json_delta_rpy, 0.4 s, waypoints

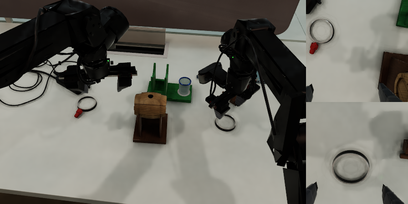R 476 -208 57, 1 0 -100, 69 -73 1, 74. L 434 125 142, 31 7 -95, 19 -98 -1, 74. Camera -37 -53 611, 68 7 -73, 11 -99 0

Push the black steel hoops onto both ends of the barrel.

{"right": {"position": {"x": -2.6, "y": -0.9, "z": -9.7}, "rotation": {"roll": -0.3, "pitch": 0.5, "yaw": 0.1}, "grip": 0.83}, "left": {"position": {"x": 63.6, "y": 83.1, "z": -94.9}, "rotation": {"roll": -2.8, "pitch": 9.9, "yaw": 5.5}, "grip": 0.83}}
